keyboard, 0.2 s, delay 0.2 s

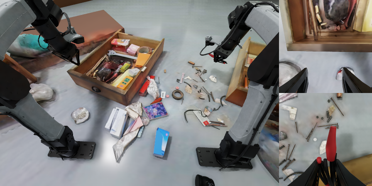R 409 401 523, 5 97 23, 69 -20 69, 25. L -330 328 446, 0 98 20, 89 9 -44, 51. Camera 557, -3 80 60, 100 4 0

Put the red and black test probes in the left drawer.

R> a29 r2 s2 i1 e3 j2 x4
